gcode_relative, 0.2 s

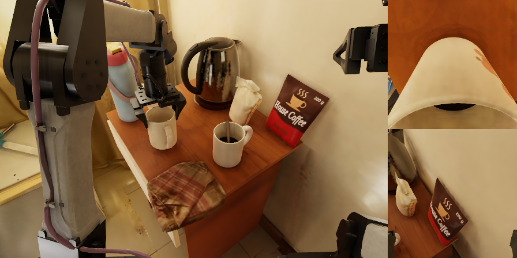R 272 -274 315, 85 1 -53, 1 -100 -1, 89. L 362 130 95, -6 1 -100, 40 -92 -3, 81. Camera -110 31 510, 72 1 -69, -1 -100 -3

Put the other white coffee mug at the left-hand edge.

T1 G91 G1 X0.0 Y0.0 Z0.0 A0.0 B0.0 C0.0 S89.6
T2 G91 G1 X-0.8 Y5.6 Z-10.4 A0.4 B0.2 C3.0 S40.4
